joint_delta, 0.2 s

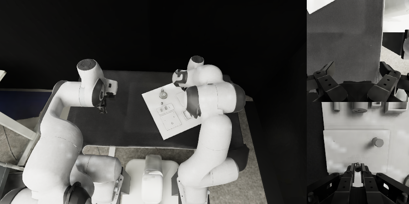R joints 8 28 -8 -118 6 145 106, 590 -249 69, 0 0 -100, -42 91 0, 12. L joints 0 -41 -1 -154 -1 113 45, 329 243 318, 1 0 -100, -100 0 -1, 85. Camera -122 -15 1177, 48 1 -88, 3 -100 1

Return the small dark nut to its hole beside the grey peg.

R496517503511503511492488
